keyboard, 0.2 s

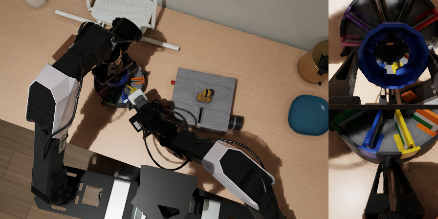R -86 890 220, -50 61 62, 78 1 62, 6. L -147 828 300, -8 99 9, 78 0 62, 79. Camera 929, 0 98 22, 100 0 0

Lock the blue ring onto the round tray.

R> x6 L> a2 f8 s1 e1 x41
